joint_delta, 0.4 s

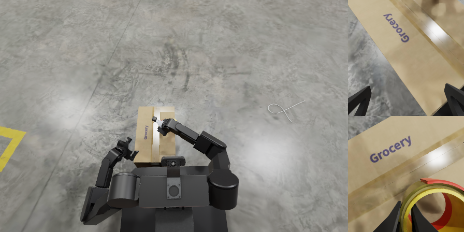R joints -42 9 63 -80 -42 3 67, 446 83 269, 21 41 -89, 87 -49 -2, 13. L joints -14 -35 3 109 38 -28 -55, 317 274 266, 51 -38 -77, -59 -81 1, 99. Camera -89 4 1489, 46 -1 -89, -2 -100 0

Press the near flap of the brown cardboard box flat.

R485427530560521505490487 L494480519493520491506499
